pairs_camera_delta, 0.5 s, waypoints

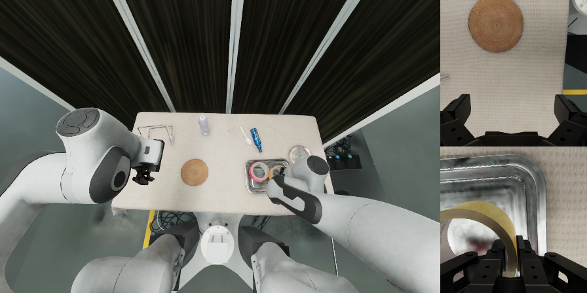R 308 186 787, -1 39 92, -3 92 -39, 10. L -248 76 572, 0 37 93, -5 93 -37, 85. Camera 864, 0 -38 -93

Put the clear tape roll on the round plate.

R: position x=+118 y=-96 z=-4 rotation rx=+0.8 ry=+0.9 rz=+0.1 grip=-10
